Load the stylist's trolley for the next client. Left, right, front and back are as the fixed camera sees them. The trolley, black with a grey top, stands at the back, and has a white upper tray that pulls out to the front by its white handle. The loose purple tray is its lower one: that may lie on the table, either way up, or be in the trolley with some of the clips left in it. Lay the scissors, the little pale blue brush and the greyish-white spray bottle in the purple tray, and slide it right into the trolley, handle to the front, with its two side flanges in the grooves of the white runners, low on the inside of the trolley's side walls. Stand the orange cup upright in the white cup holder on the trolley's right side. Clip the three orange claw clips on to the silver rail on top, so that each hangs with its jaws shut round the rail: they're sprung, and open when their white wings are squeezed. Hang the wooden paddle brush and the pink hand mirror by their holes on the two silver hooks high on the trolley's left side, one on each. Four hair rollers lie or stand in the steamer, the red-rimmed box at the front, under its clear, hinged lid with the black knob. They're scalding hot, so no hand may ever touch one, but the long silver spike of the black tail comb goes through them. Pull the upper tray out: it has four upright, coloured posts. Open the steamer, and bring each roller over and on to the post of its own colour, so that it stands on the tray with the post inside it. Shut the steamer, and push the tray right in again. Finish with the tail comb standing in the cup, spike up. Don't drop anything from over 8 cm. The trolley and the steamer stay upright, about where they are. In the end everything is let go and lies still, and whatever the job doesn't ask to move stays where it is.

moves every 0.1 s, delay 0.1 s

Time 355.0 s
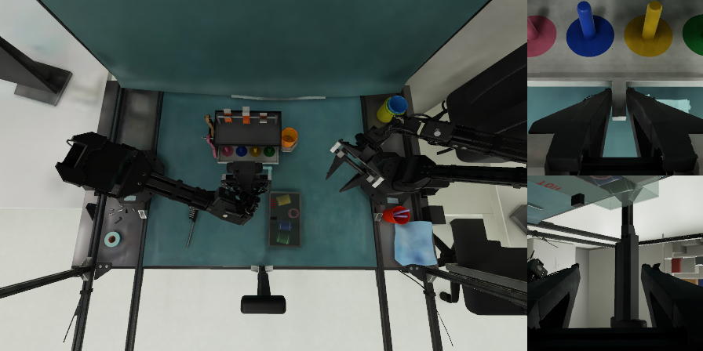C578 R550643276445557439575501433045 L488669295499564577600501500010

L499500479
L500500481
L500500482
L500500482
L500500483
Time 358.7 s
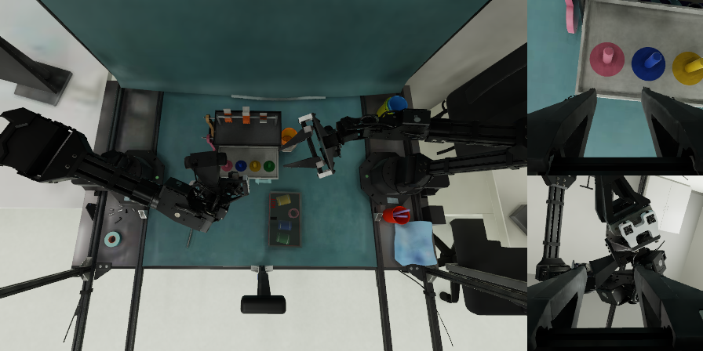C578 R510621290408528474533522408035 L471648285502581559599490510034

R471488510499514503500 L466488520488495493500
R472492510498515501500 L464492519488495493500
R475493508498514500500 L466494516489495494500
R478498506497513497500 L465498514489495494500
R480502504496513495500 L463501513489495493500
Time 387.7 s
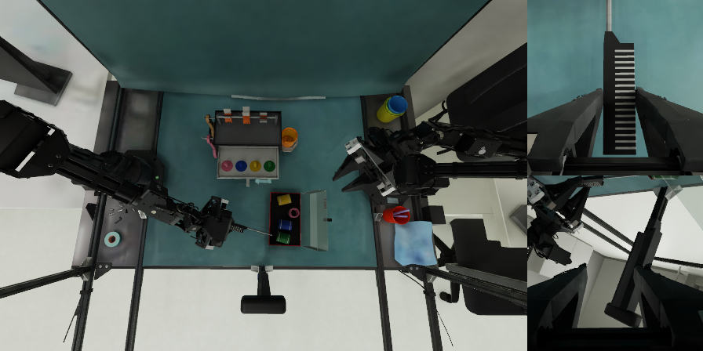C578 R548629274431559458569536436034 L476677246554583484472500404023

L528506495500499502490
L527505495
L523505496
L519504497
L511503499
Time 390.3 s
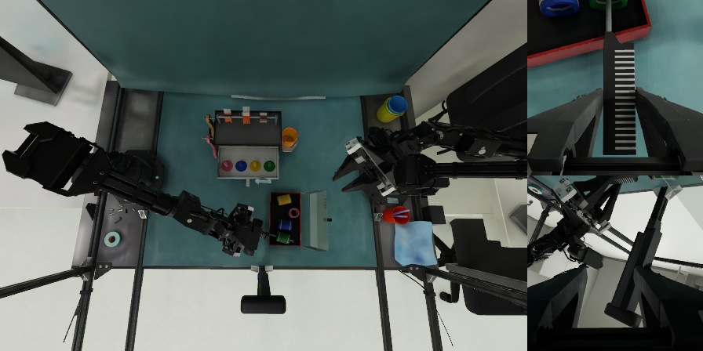C578 R548629274431559458569536436034 L494680241553583485472500404023

L498474500495500485490
L497475498496502486490
L493478504497498490490
L489479509497493493490
L487480515496487496490
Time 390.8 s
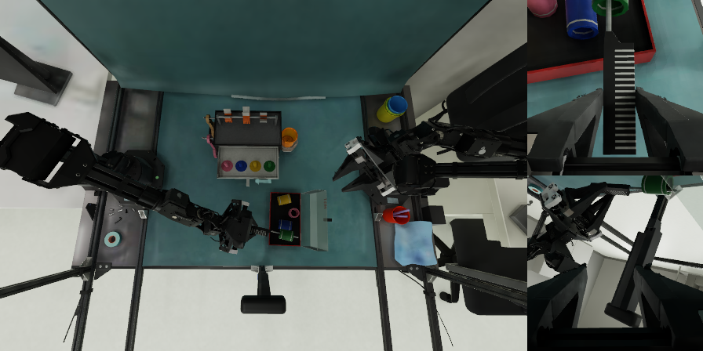C578 R548629274431559458569536436034 L494671244568572483480496402023

L486482519496484498490
L486482521495482499490
L485483521495481499490
L485483521494481499490
L485484522494481499490
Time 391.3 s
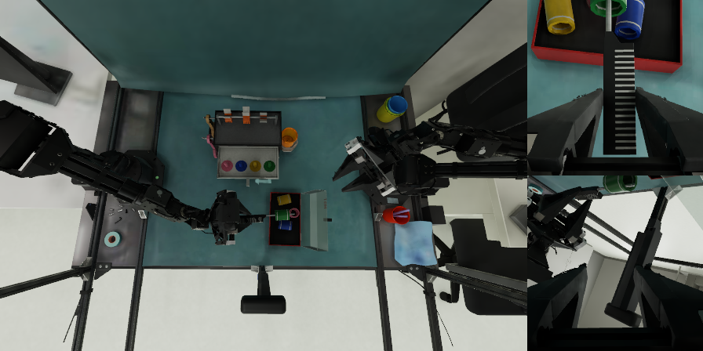C578 R548629274431559458569536436034 L490664253572569497508487401023

L485484522494480500490
L485484523494480500490
L485485522494480500490
L485486523494480500490
L486488520495482500490
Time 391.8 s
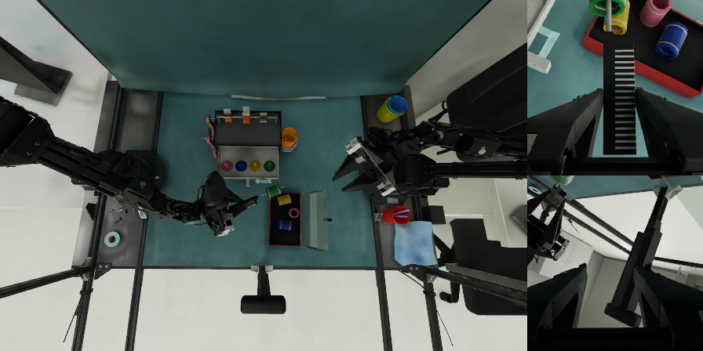C578 R548629274431559458569536436034 L485656263572569512538476411023

L488490516496485500490
L490492514497488500490
L493494509498492500490
L495499507498495500490
L496503505499496500490
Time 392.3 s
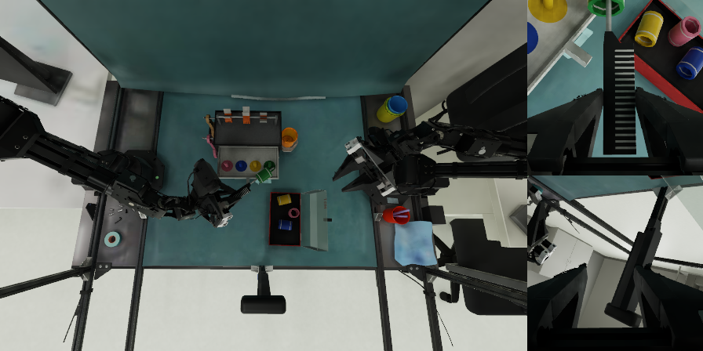C578 R548629274431559458569536436034 L481653269568570521555471422023

L496505506499496500490
L495508507500496500490
L495509507501497500490
L496508507501498501490
L497506505
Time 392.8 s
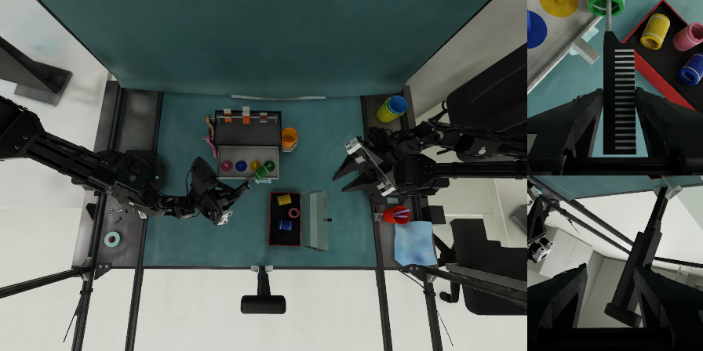C578 R548629274431559458569536436034 L480654270568570523559467426023

L497505504
L497505504
L497504503
L497504503
L498503503
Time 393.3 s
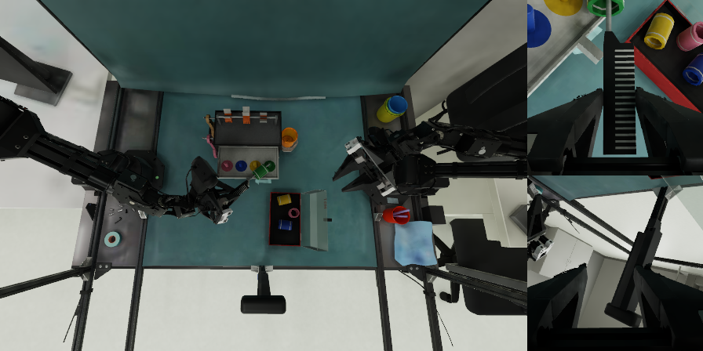C578 R548629274431559458569536436034 L480655271567571523560468426023

L499502502
hold
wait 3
L502492502496499505490
L504484504491499511490
L509474506487498514490
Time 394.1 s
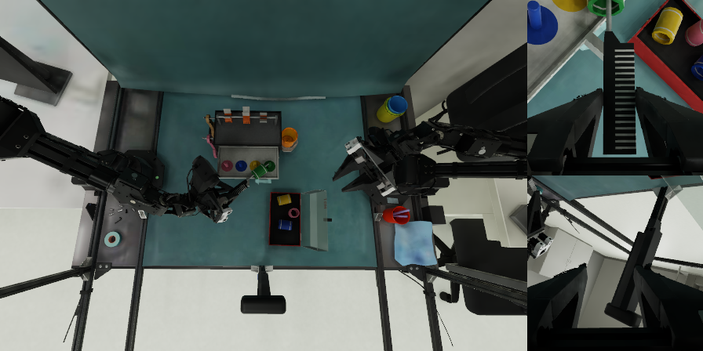C578 R548629274431559458569536436034 L479656272563575522561471426023

L511469505484498515490
L512468504482498516490
L513468503482498516490
L514470503482498516490
L515471504483499516490
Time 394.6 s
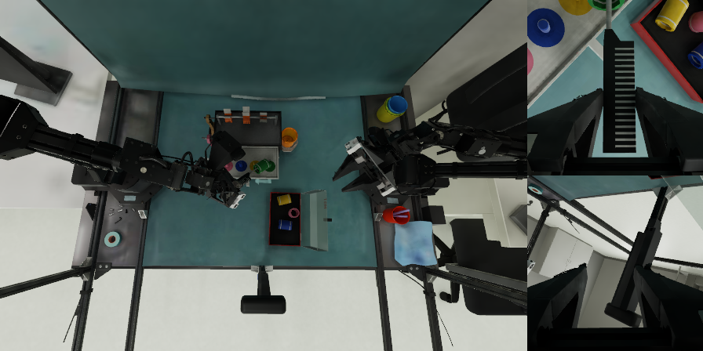C578 R548629274431559458569536436034 L482644276540591506569474433023

L516471505483499516490
L517472507483499516490
L518473507483500516490
L517474508484500515490
L517476508485500514490
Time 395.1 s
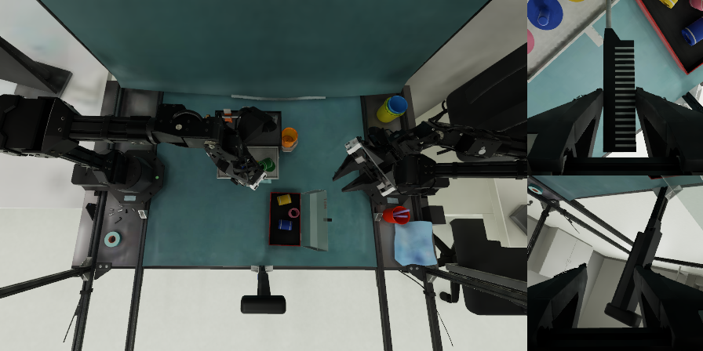C578 R548629274431559458569536436034 L488634281514598484577479440023

L517478508486501513490
L509470502490501508490
L502461496493501504490
L500469493496501500490
L500482494498501498490
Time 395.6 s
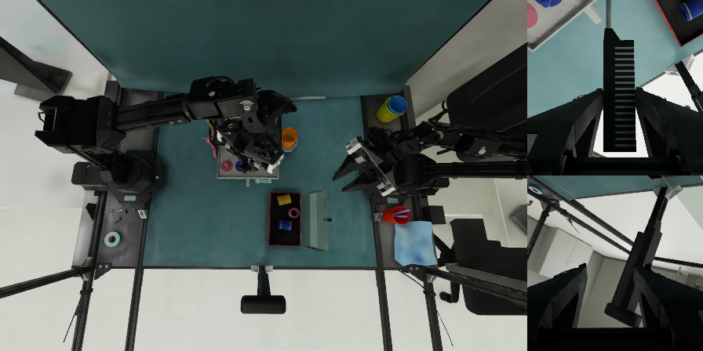C578 R548629274431559458569536436034 L492624284498595470581484443023

L501490496498501498490
L502493496
L502493496
L501494495
L501495496
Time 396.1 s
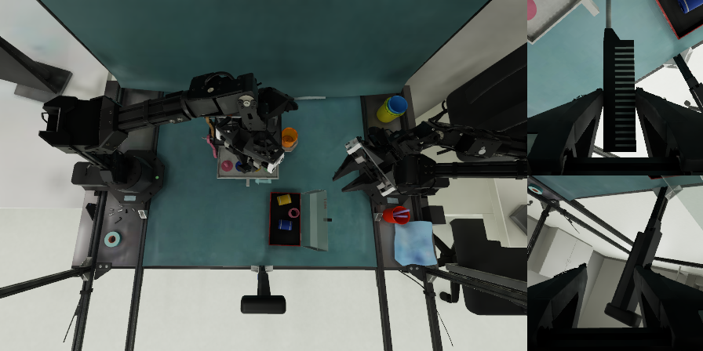C578 R548629274431559458569536436034 L492622283497595469580483443023

L500496498
L501497498
L500498499
L499498499
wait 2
L495497493505504495490
L491495487509509491490
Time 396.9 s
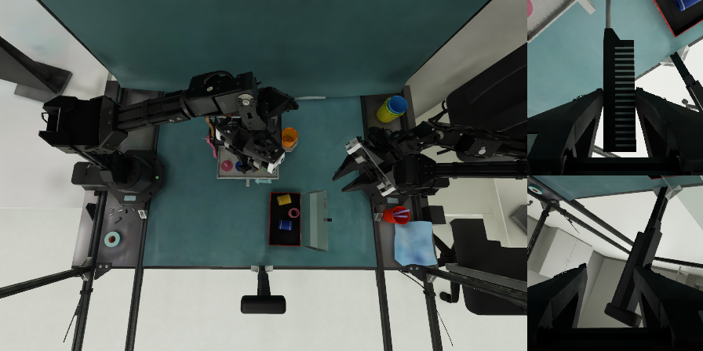C578 R548629274431559458569536436034 L492621283499595469580482443023

L487498480512513488490
L485502478513515487490
L485510480513515488490
L486516482513514488490
L486524482513514488490
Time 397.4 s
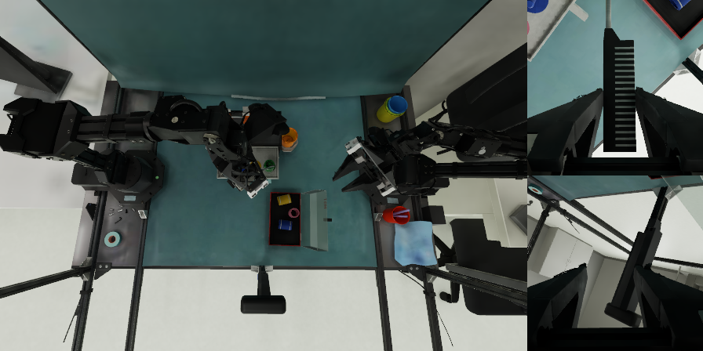C578 R548629274431559458569536436034 L487622274512598484564480426023

L486529482513514488490
L487534483513514489490
L488537484513513489490
L491530489510510492490
L492531490509509493490
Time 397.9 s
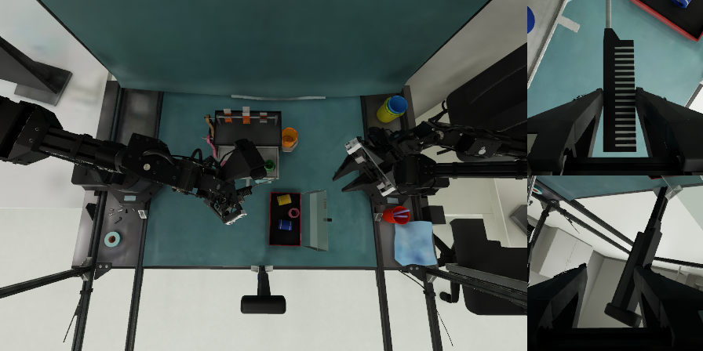C578 R548629274431559458569536436034 L482634266527596498546485412023

L492535491509509492490
L492537491509509492490
L491539488509509493490
L491540489509509493490
L492541490509509493490
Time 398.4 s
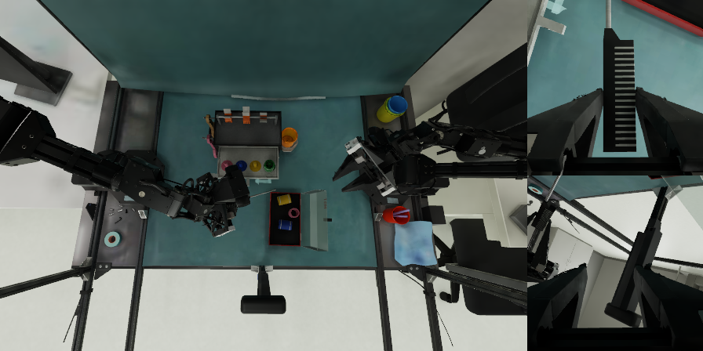C578 R548629274431559458569536436034 L479648261539592505534491407023

L493541492509509494490
L494539493508508495490
L494537496507506497490
L495530497506505499490
L496527499504504500490
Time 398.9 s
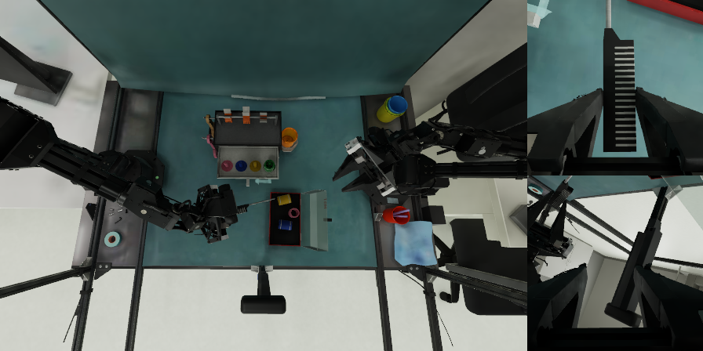C578 R548629274431559458569536436034 L477661257548587509526496403023

L497525500504503501490
L496523501503502502490
L496521501503502502490
L496520501503502502490
L496519501503502502490
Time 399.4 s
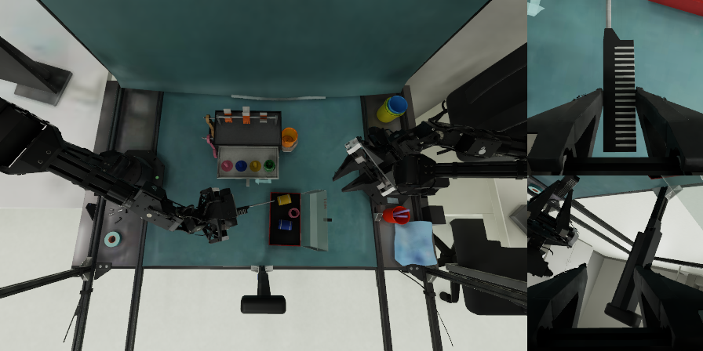C578 R548629274431559458569536436034 L477667257550586510524497403023

L496518501503503502490
L496518501503502502490
L496515501502502502490
L495513501502502502490
L495511502502502502490
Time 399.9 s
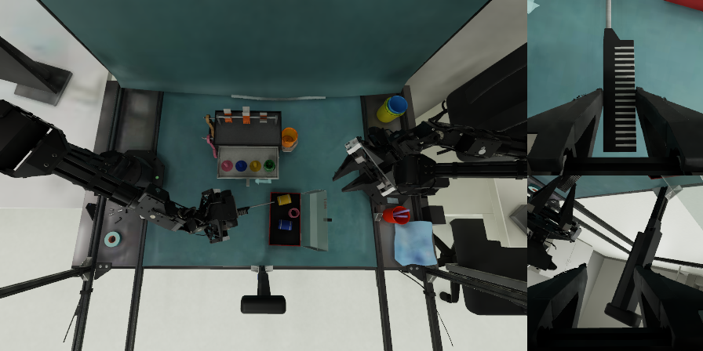C578 R548629274431559458569536436034 L477671256550586510523497403023

L496510503503501502490
L496510503503501502490
L496510502503501502490
L496508501
L498504500
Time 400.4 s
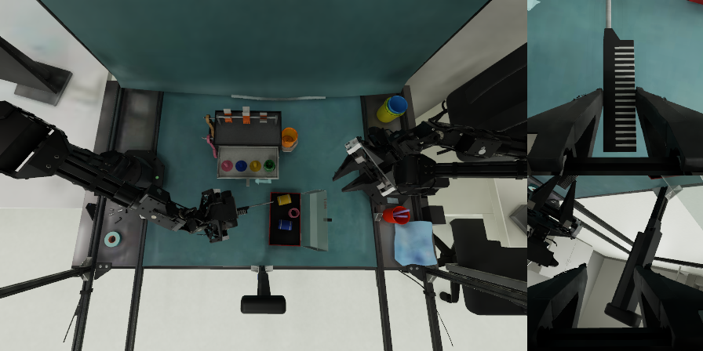C578 R548629274431559458569536436034 L476673257549586511523499403023

L499502500
hold
hold
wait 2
L510501503
L520504505
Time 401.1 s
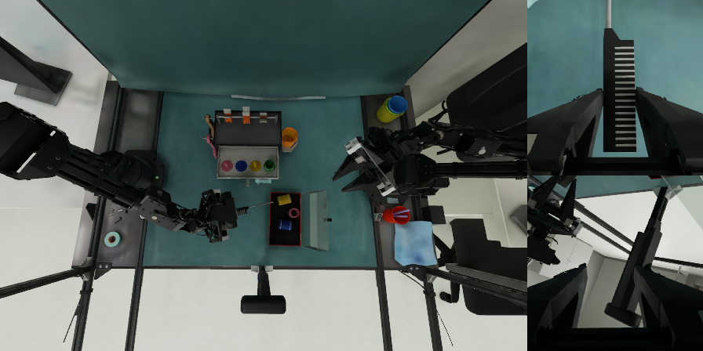C578 R548629274431559458569536436034 L476674257549587511522500402023

L529504507499500501490
L534502509
L524500506
L522499505
L522499504
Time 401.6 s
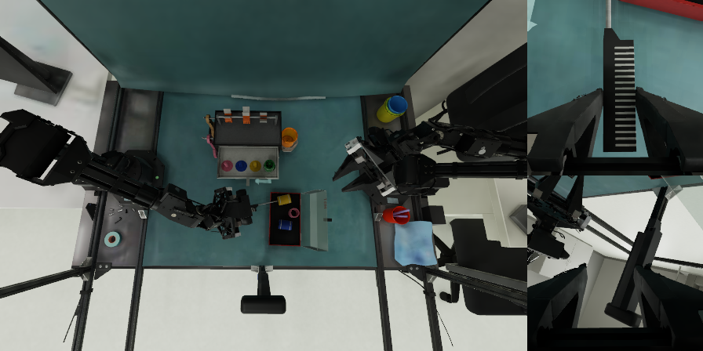C578 R548629274431559458569536436034 L484677259547588511522501402023

L523499505499499500490
L516498505
L514497504
L514497503
L515496504
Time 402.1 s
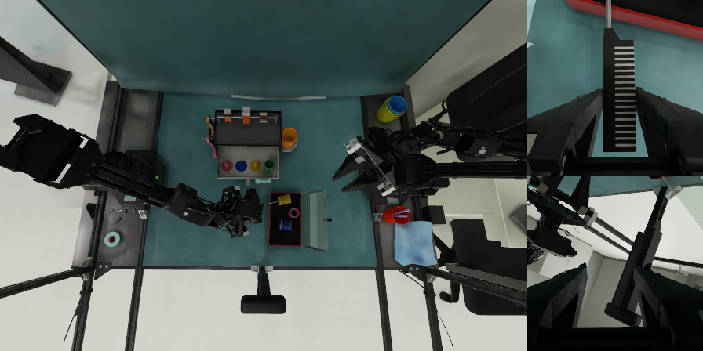C578 R548629274431559458569536436034 L490678260546588511522501402023

L514496505
L514496504
L514497504
L512497505
L509496503
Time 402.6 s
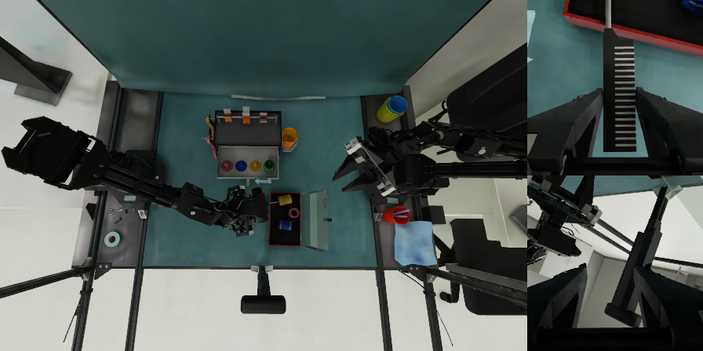C578 R548629274431559458569536436034 L494679261546588511522501402023

L507496502
L506496503
L505496503
L505495502
L505496502
L503496502
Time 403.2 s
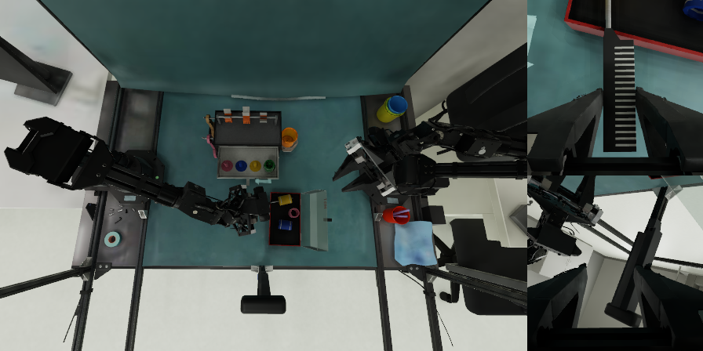C578 R548629274431559458569536436034 L495679261546588511522501402023

L502497501
L501498500
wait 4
L499492499501501493490
L498486499503501485490
L495480499504501481490
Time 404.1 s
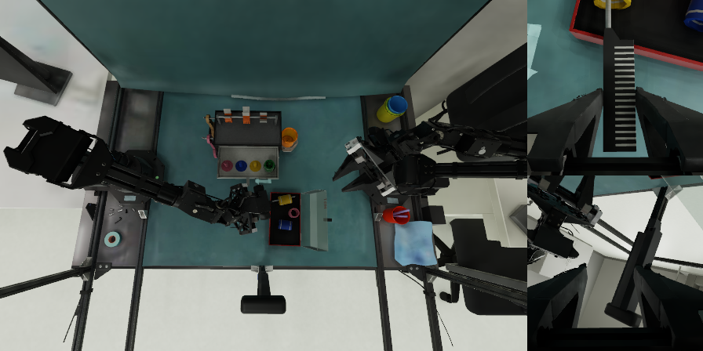C578 R548629274431559458569536436034 L497677263550585512524500403023

L492479496505502481490
L478474502505496487490
L464469508504489493490
L456466514503483498490
L452468517501480501490
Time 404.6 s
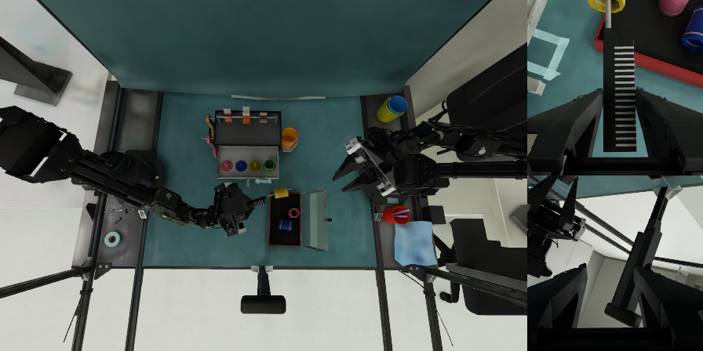C578 R548629274431559458569536436034 L489665264565572522534498406023

L451470518500479503490
L450472518500478503490
L463487513501485503490
L476500507501492503490
L485508504501496502490
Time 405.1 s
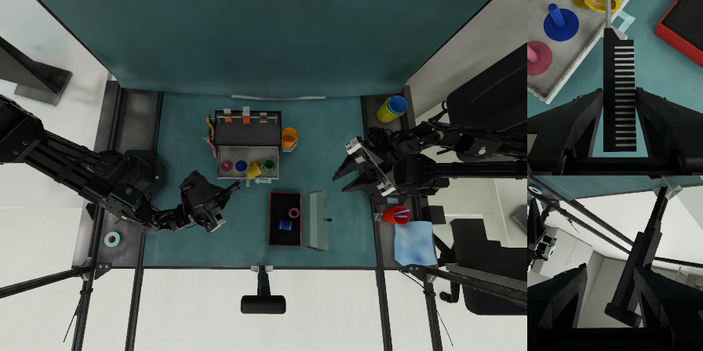C578 R548629274431559458569536436034 L472653270555574538559498419023

L488509503501497502490
L489510503501497502490
L490509503501497502490
L492507503
L494505501
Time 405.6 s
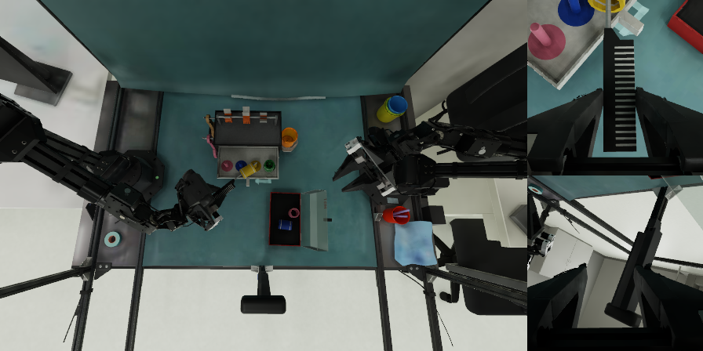C578 R548629274431559458569536436034 L469655271552575540563498422023

L495505501
L495505501
L495504501
L495504501
L497503501
